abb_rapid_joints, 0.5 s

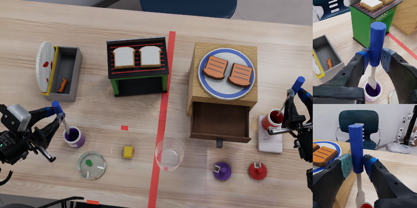R joints 12 64 -53 73 64 7 41, 365 -277 224, 96 27 -7, 27 -96 -1, 15. L joints 26 -68 18 86 -45 -23 -33, 265 235 190, 78 -56 -28, -57 -82 5, 15. Camera 54 -10 899, 34 4 -94, 12 -99 0
T_ROB_R: MoveAbsJ [12.1,64.3,-52.6,72.6,64.2,6.7,40.6], vmax, fine, tool0;
T_ROB_R: g_MoveTo 14.6;
T_ROB_L: MoveAbsJ [25.6,-67.7,18.3,86.0,-44.8,-23.2,-33.0], vmax, fine, tool0;
T_ROB_L: g_MoveTo 14.6;

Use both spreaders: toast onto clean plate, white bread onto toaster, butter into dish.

T_ROB_R: MoveAbsJ [12.7,59.8,-52.9,65.2,62.5,9.1,43.7], vmax, fine, tool0;
T_ROB_R: g_MoveTo 0.0;
T_ROB_L: MoveAbsJ [25.6,-67.6,18.5,85.9,-44.8,-23.3,-33.0], vmax, fine, tool0;
T_ROB_L: g_MoveTo 0.0;
